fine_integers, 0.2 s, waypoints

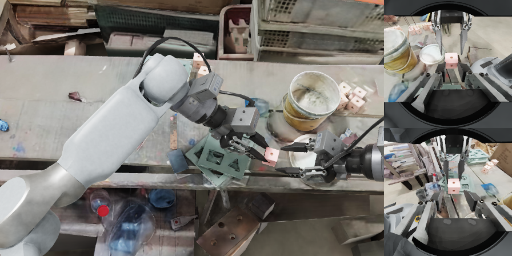R 444 -146 111, 34 77 -54, 92 -40 0, 52. L 461 -110 110, -33 -74 -58, -91 41 0, 29. Camera 107 79 860, 50 -3 -87, -7 -100 0
44433,-14562,11135,-19882,-12976,-10819,5206,46146,-11029,10974,12358,-19035,6352,2908

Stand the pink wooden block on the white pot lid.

44886,-13791,10535,-19893,-12936,-10818,5194,46207,-11022,10954,12386,-19002,6372,1882
